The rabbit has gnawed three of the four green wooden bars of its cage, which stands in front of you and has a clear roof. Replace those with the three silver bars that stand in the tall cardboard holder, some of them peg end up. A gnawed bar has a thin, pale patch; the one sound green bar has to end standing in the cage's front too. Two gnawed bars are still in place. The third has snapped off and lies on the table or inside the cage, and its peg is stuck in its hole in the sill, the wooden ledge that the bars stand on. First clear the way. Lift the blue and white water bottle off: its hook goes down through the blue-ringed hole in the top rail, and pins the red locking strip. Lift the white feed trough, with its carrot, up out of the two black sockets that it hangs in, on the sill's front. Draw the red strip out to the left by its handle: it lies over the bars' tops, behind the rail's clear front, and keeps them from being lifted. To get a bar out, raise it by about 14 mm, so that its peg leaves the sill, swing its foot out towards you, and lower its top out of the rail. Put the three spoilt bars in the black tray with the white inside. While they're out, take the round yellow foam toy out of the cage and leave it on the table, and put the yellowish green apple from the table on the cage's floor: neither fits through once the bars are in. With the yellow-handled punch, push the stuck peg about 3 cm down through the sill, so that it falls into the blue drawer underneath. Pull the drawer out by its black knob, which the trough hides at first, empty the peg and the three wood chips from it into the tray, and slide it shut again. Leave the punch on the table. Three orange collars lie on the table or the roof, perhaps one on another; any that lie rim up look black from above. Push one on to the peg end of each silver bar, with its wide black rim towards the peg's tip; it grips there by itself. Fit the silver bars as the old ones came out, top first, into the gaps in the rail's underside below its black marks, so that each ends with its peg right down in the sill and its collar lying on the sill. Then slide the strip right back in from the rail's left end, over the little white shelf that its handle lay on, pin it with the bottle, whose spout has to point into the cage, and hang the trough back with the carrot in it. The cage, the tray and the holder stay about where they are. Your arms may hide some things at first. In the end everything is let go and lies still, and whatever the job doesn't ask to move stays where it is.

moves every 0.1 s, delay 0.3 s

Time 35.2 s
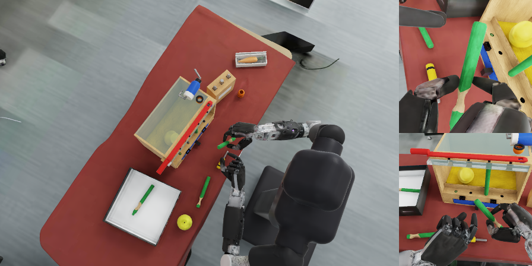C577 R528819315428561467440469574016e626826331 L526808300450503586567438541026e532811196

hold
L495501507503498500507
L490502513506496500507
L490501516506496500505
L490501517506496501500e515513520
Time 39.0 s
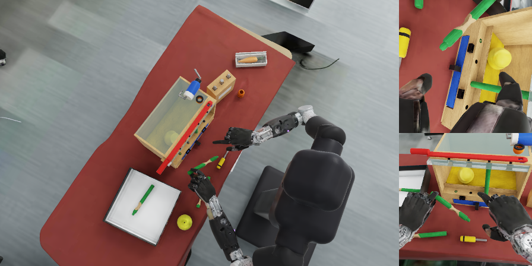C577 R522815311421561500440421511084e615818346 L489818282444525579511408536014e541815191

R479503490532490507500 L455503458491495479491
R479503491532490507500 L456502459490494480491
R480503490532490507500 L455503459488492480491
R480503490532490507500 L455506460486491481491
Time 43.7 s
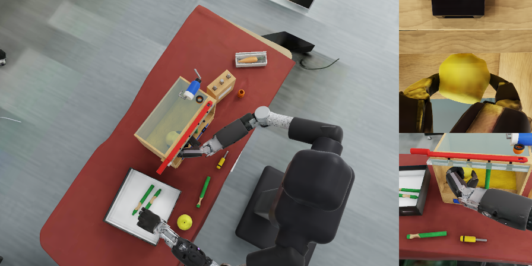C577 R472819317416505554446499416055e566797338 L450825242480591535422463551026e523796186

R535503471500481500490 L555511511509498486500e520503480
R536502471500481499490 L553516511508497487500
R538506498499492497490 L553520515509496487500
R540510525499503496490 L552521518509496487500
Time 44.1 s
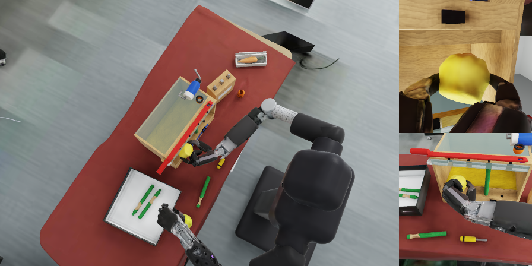C577 R486819305404505529471500404055e574797347 L473823248498588548415473546026e531800178

R540513540498509494490 L545524519509496488500e521515500
R539513544498511494490 L538526518508496489500e520515503
R538512546498512494490 L522528511503498493500
R537512546498512494490 L509529507
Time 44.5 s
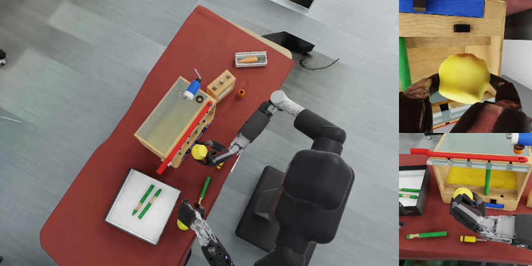C577 R501822307403510522478499402055e585796356 L494830254509580559409483538026e541806175

R537512545498512494490 L502518502
R538512546498512494490 L501506500
R538512546498512494490
R537512546498512494490
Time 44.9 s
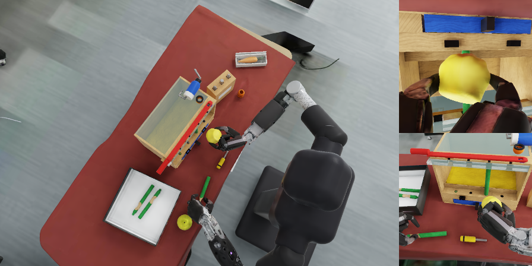C577 R517827326409519538462499408055e601793364 L501841259514576563407488535026e546810177

R535513543498512495490
R533515539498511495490
R520520523499506496490
R508524509
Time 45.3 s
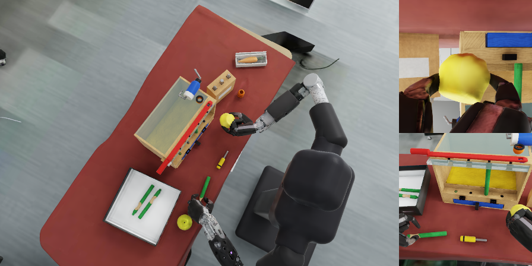C577 R532831345419527552446499416055e616786368 L502841259514576563407488535026e546811178

R503520501
R502515500
R501508500
R501503500
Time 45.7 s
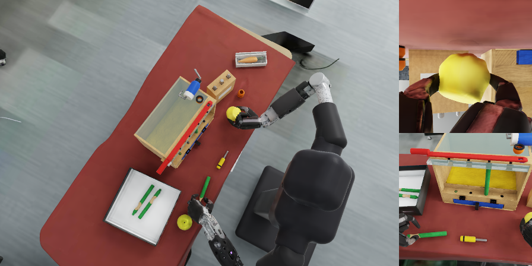C577 R539839353424531558440500420055e621785369 L502841259514576563407488535026e546811178

hold
hold
hold
hold
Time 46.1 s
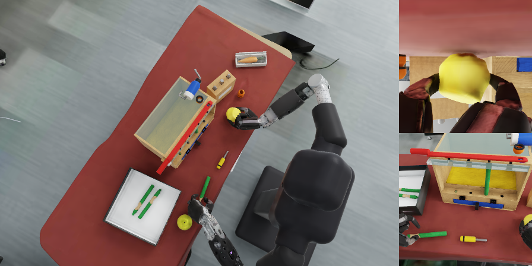C577 R539842353424531558440500420056e621787368 L502841259514576563407488535026e547811178

hold
L502503504501501500500
L503505507
L503506508
L503505508
L502507507
L501508506
L501509504
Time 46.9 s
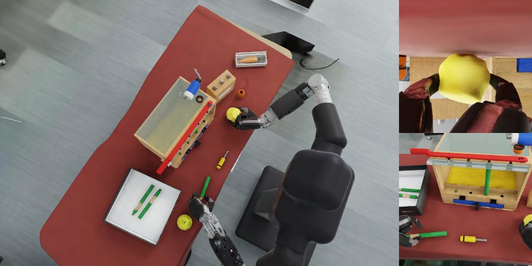C577 R539842353424531557440500420056e621787368 L503844261515576564407488535026e547812179

L501509503
L501506502
L500502501
hold
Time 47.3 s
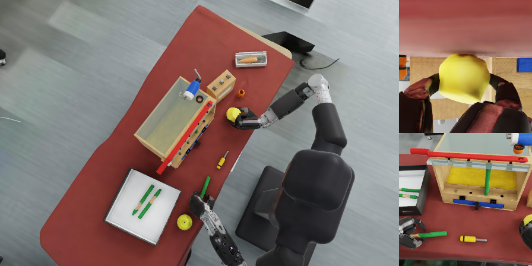C577 R539842353424531557440500420056e621787368 L503847263515576564407488535026e547814181

hold
R500500500500500500539 L500501501500501501469
R499499500500500500539 L500502501500501501469
R499499500500500500526 L500501501500500500492
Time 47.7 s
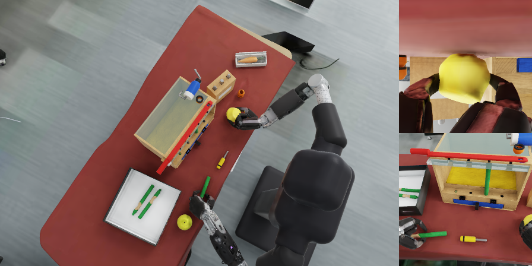C577 R539842353424531557440500420056e621787368 L503848263515576564407488535026e547814181

R499499500500500500506 L500501500499500500492
R507493494 L501493500499500500492
R515487489 L501485500
R518484486497500501500 L500477501
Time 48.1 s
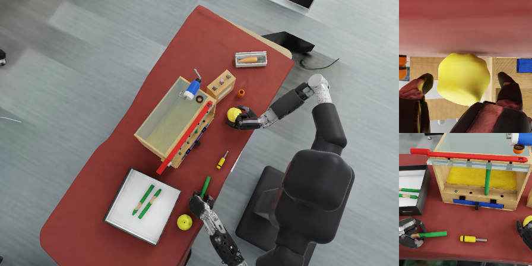C577 R539842353424531557440501420082e621786368 L503848263515576564407488536013e547814181

R518483486494501502500 L499473500
R513481491483503506500 L488469495503500501492
R507479496472504508500 L477466491505499501492
R502480501470504509500 L462470485505497501492
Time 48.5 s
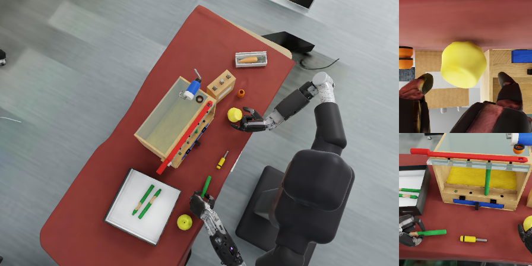C577 R545837349424532557440498420082e625782369 L504842263515576563407489536013e546812180

R500481503470505510500 L452474480506496501492
R499483504470505510500 L446478478502491499492
R499483504470505510500 L446479480497487497492
R499483504471505509500 L444487483493485496492e467476507
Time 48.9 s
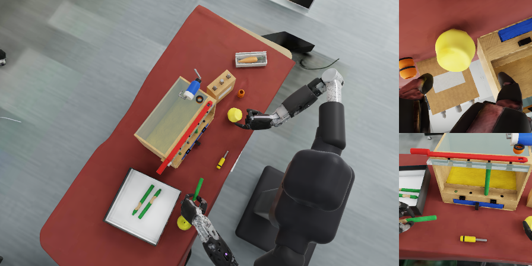C577 R548829348422544546438460432082e631776369 L492830258514571569406487533013e541808179

R499483504471505509500 L442497483490484496492e464474511
R499483504470505509500 L443507483488485497492
R499484504470505509500 L445513484488486496492
R499484503470505510500e514508493 L460521490491490497492
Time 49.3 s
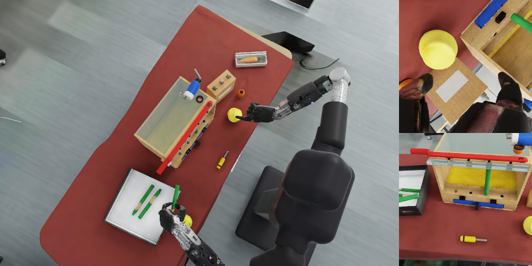C577 R547822349418550530442427463082e636772368 L469825250505575566401494514013e531802182

R499484503469505510500e514511493 L474526496495494499492
R499484503469505509500 L488530500498497499492
R499483503470505510500 L497529502
R499483502469504510500 L499516502
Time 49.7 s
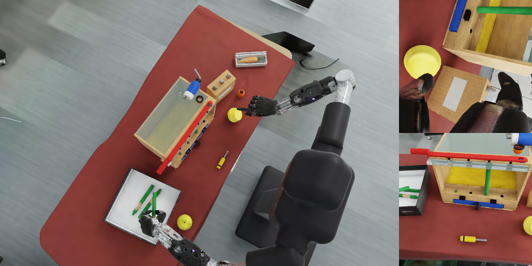C577 R547815350413547513453412505083e642774365 L450832243498584554400500497013e521796191

R499484503469504509500 L499504501e498497500
R498484503470505510500e514528485 Le498495498
R498484503470505510500e514534481 L499499498
R499483503468505510500 L499499499
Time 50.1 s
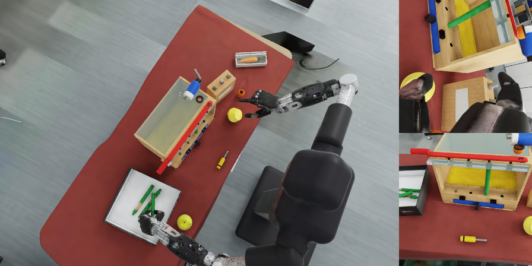C577 R547808352407538499467419548083e646778362 L448842243498584554400501495013e520798196

R499482503469505510500
R500490501483502506500
R500497500496500502500
hold
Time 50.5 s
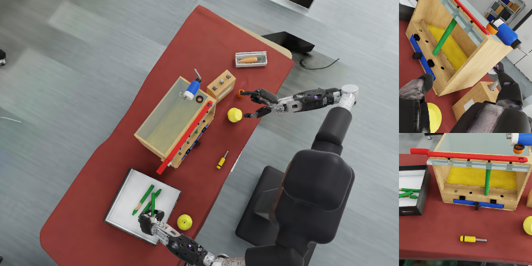C577 R546801353403521492482446582083e650789356 L448842243498584554400501495013e519797195

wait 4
L500500501500500500526
L501500502500500500526
L501486500500500500513
L501473498500501500505
